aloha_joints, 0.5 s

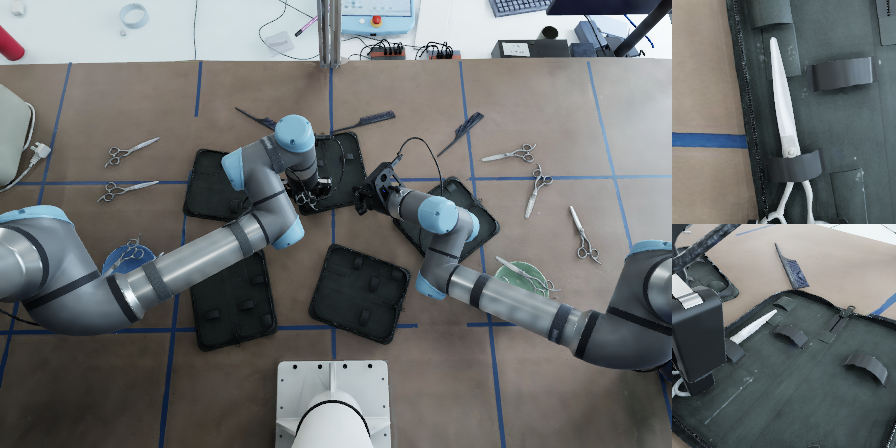R joints 30 -53 62 -15 89 29, 560 -74 18, 49 53 -69, 73 -69 -1, 0. L joints -37 -145 -60 -104 -119 -64, 539 63 20, -7 -1 -100, 2 -100 1, 56. Camera 149 1 1041, 29 -1 -96, -3 -100 1
[-0.644, -2.533, -1.053, -1.812, -2.074, -1.123, 0.64, 0.520, -0.933, 1.079, -0.266, 1.550, 0.510, 0.00]

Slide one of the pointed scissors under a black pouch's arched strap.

[-0.653, -2.542, -1.034, -1.820, -2.078, -1.118, 0.53, 0.519, -0.935, 1.078, -0.272, 1.552, 0.510, 0.00]
